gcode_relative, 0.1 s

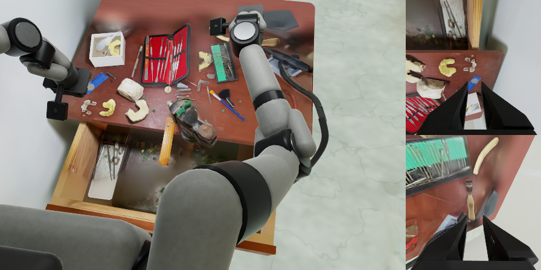R 657 -230 88, 51 -13 -85, 86 9 51, 30. L 408 237 83, 13 18 -98, -1 98 18, 26. Camera 30 -182 747, 40 8 -92, 12 -99 -4

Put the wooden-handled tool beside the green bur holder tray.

M2
